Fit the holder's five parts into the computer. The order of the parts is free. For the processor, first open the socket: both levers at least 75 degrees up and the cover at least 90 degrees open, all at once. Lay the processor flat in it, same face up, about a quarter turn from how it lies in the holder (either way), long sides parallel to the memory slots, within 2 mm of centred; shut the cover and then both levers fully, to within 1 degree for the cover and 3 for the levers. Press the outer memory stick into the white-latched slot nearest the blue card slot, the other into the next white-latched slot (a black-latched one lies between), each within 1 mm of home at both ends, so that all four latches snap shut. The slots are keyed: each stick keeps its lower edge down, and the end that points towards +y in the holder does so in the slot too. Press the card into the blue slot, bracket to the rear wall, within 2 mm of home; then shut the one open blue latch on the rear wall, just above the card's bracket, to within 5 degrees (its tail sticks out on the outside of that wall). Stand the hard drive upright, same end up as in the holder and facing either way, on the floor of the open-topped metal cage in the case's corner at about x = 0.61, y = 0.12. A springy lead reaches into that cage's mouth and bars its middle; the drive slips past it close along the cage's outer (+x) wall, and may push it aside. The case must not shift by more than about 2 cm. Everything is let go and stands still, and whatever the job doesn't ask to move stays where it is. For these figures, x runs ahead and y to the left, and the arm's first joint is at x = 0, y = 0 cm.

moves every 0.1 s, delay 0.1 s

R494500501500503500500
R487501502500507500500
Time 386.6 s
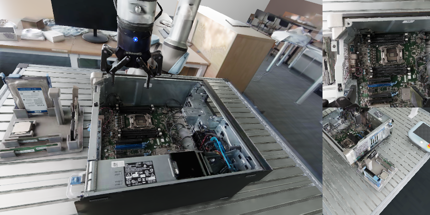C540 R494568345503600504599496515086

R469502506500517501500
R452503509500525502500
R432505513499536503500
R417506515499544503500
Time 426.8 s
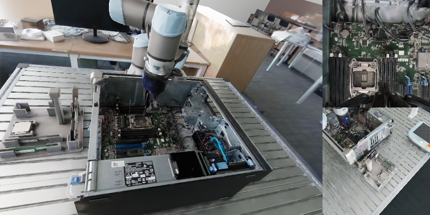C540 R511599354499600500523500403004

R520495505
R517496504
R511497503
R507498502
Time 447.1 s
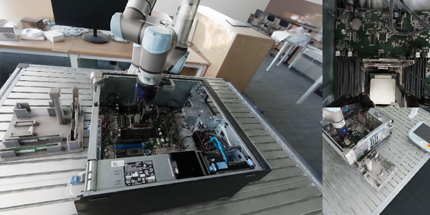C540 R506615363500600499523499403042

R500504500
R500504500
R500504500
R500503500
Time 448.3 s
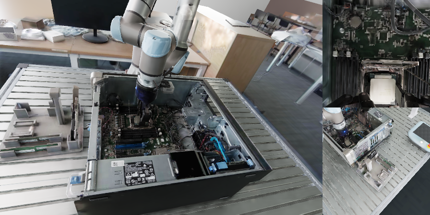C540 R506617363500600499523499403042

hold
hold
hold
R500500499500500500514
R500500499500500500510
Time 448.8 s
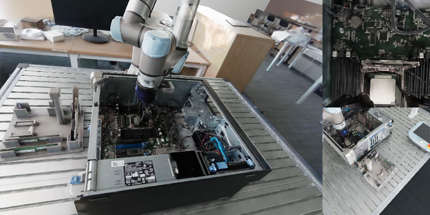C540 R506618363500600499523499403042

R499500500500500500510
R500500500500500500510
R500500500500500500506
R500500500
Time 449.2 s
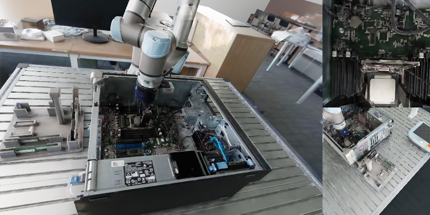C540 R506618363500600499524499403052

R500499500
R500499500
R500492500
R500484500
R499466499500500500460
R499450499500500500460
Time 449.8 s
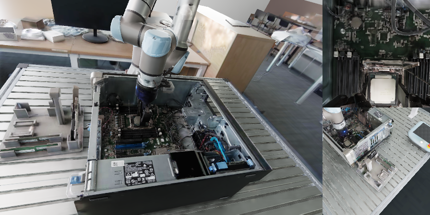C540 R506616363500600499524499403052

R504439500501500500460
R509433502
R526443506500500501460
R542454511500500501475
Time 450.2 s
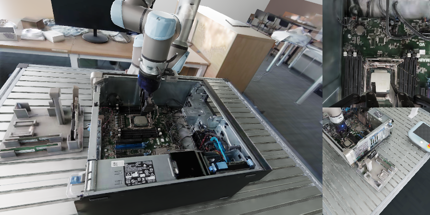C540 R508602363500600500524500403012

R552472513500500501488
R558487515500500500488
R549505513
R539520510
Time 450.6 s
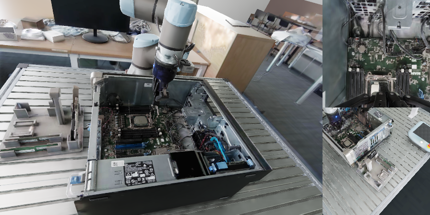C540 R520596366499600500524500403000

R523529506
R511535503
R496527500
R485518497
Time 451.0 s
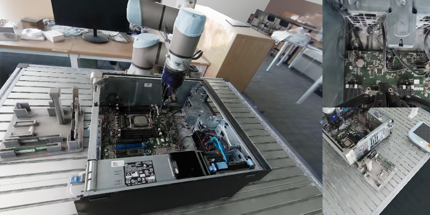C540 R525601367500600500524500403000

R474509494
R466503492
R459500490
R454498489
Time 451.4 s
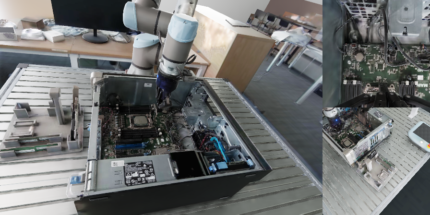C540 R519605366500600500524500403000

R454501489
R456504489
R460513490
R464521490
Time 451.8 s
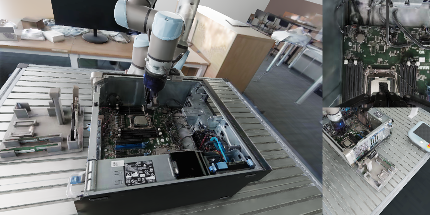C540 R510605364500600500524500403000

R471526493
R478529495
R484526497
R489522498
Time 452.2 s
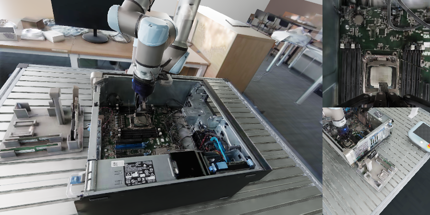C540 R502611362500600500524500403000

R493517499
R495513499
R497509500
R498507500
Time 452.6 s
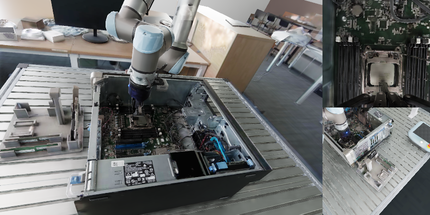C540 R500615362500600500524500403000

R499504500
R499502500
hold
hold
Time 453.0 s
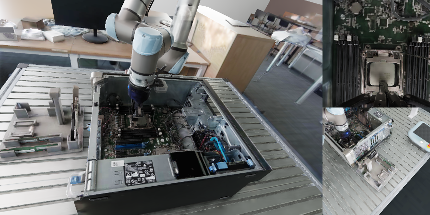C540 R500616361500600500524500403000

hold
R499493500
R499486500
R490480499
R481475496
R469478493
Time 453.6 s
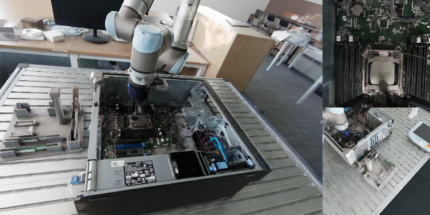C540 R500614362500600500524500403000

R459482491
R458486491500501501540
R459490491500501501540
R470493494500500501540
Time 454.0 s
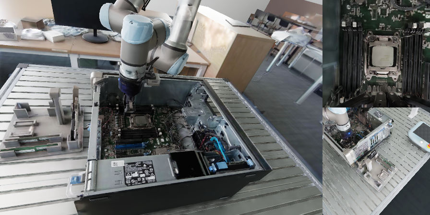C540 R490609360500600500523500403000

R480496496500500500540
R488497498500500500540
R494498498500500500540
R497499499500500500530
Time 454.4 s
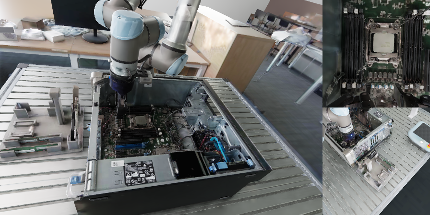C540 R486609359499600500523500403040

R498499499500500500530
R499499499500500500519
R499499499500500500506
R506496501
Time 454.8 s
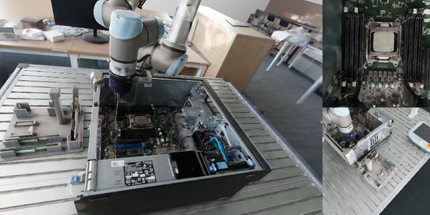C540 R485608359499600500523500403070

R513494503
R522492505
R529491507
R536497509
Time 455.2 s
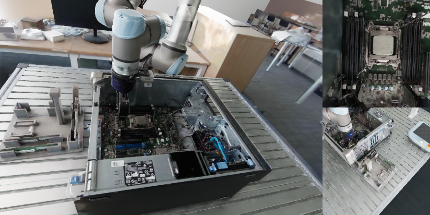C540 R489607359499600500523500403070

R541503510
R541513510
R539521509
R532526507
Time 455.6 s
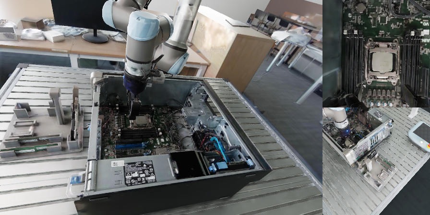C540 R498608362499600500523500403070

R526530506
R518527504
R513523503
R508517502
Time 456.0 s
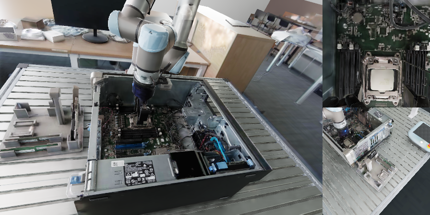C540 R504615363499600500523500403070

R505513501
R503509501
R502507500
R501504500
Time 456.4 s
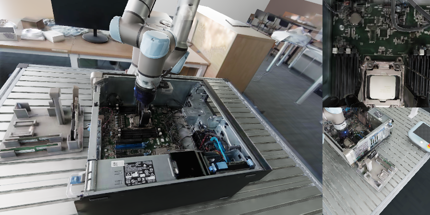C540 R505618363499600500523500403070

R501503500
hold
hold
hold
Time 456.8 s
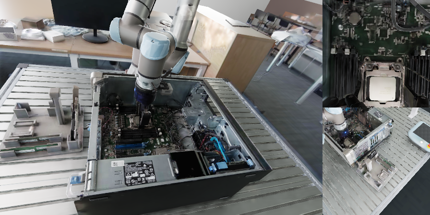C540 R505619363499600500523500403070

hold
R500491501
R500482501
R500456501
R499433499
R505422500
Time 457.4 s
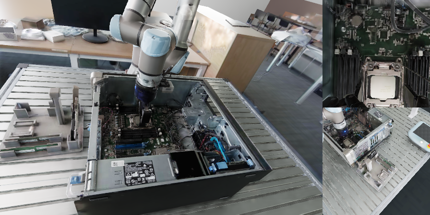C540 R505615363499600500523500403070

R511418502
R530433507
R546449511
R554471513
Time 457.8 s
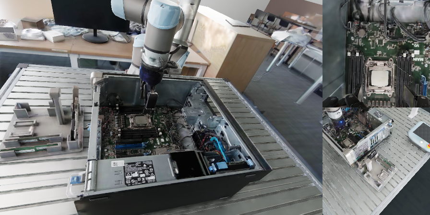C540 R509595364499600500523500403070

R557487514
R545508511
R533525508
R515532504
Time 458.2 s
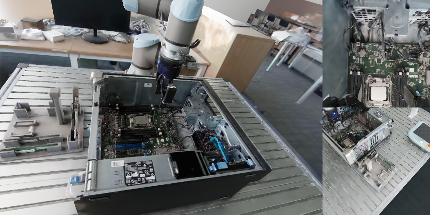C540 R522593366499600500523500403070

R501535501
R482527496501500500500
R468520493
R459519490
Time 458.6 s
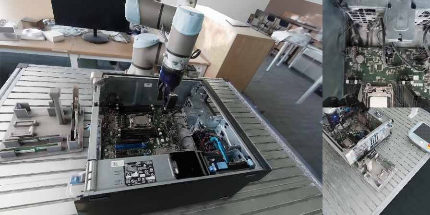C540 R521601366499600500524500403070

R455520490
R457527490
R461532492
R470535494
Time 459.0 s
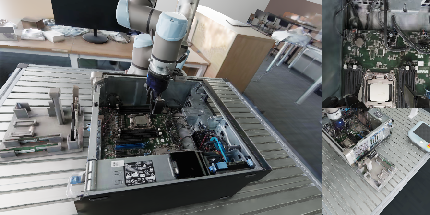C540 R511606364499600501524501403070

R477536496
R485532498
R491527499
R495520500
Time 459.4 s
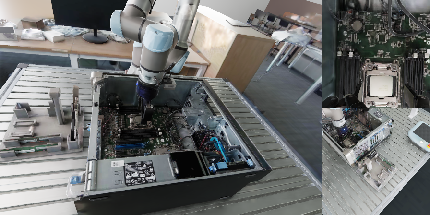C540 R506614363499600501524501403070

R497515500
R498511500
R499508500
R499505500
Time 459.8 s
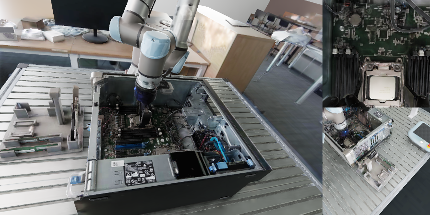C540 R505618363499600501524501403070

R499503500
hold
hold
hold
